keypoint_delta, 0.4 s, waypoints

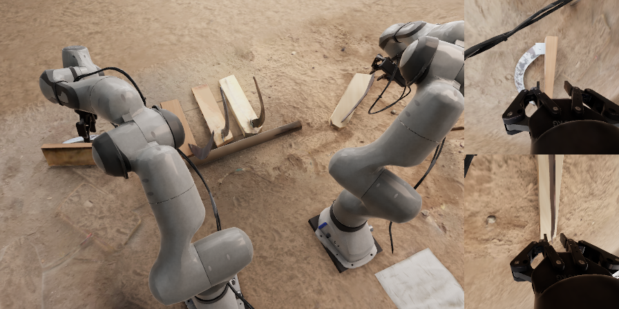R 622 1000 1009, -22 91 35, -77 -38 51, 38. L -544 1000 691, -13 93 -34, 2 -35 -94, 65. Camera 1132, 0 86 52, 100 0 0

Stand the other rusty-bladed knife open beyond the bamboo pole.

R496521509472487519530516480 L500500500500501500500501500
